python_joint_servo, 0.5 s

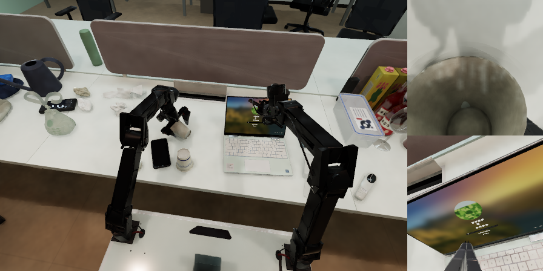R joints 17 105 92 -27 5 34, 512 -171 192, 73 12 -67, -18 -91 -37, 0. L joints -7 141 128 -71 15 -66, 492 197 36, 6 -28 -96, 84 -50 20, 87. Camera -195 -12 810, 65 9 -76, 14 -99 0
right.servo_j([0.303, 1.840, 1.608, -0.469, 0.083, 0.593])
right.gripper.move(0.000)
left.servo_j([-0.127, 2.455, 2.239, -1.245, 0.269, -1.144])
left.gripper.move(0.087)

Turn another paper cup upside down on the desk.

left.servo_j([-0.200, 2.405, 2.185, -1.202, 0.075, -1.234])
left.gripper.move(0.088)
